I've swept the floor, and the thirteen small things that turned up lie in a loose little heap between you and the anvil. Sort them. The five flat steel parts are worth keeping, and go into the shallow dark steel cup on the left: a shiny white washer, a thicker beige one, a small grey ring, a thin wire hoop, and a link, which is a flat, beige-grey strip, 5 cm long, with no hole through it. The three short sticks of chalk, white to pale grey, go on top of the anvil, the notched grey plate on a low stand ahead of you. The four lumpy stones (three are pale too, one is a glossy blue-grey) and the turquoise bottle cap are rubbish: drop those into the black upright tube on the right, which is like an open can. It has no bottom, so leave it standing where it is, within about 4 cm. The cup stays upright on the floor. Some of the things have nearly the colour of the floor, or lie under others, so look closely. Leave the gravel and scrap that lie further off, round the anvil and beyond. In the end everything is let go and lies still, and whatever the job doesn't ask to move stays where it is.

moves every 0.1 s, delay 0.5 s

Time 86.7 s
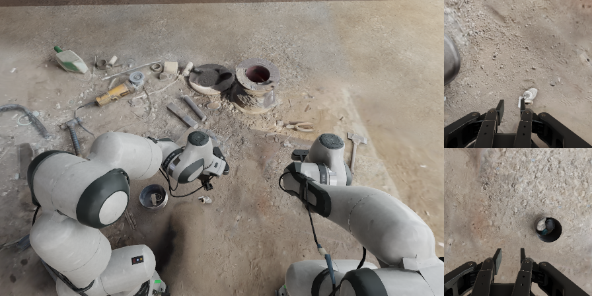C557 R565751357498600497600502497034e564622257 L469774374499600498540499408030e418625309

hold
L498500501
hold
hold
L499503500498500499500
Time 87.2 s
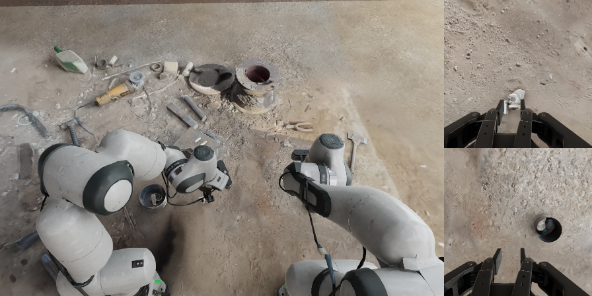C557 R565751357498600497600502497034e564622257 L470782367496600498534499406030e418628316

L500506500497500499500
L501507499497500499500
L501506500498500499500
L500505500498500499500
L501505500
L501505500
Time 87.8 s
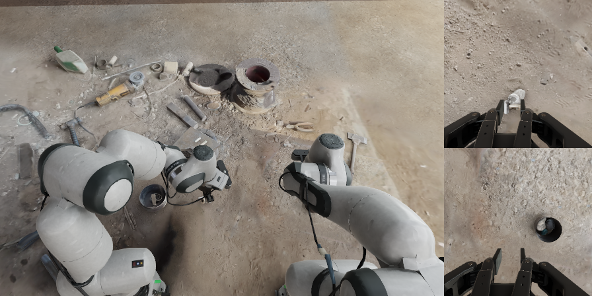C557 R565751357498600497600502497034e564622257 L470782367496600498534499406030e418628316

L501504500
L500504501
L501505500
L500505501
L501504500
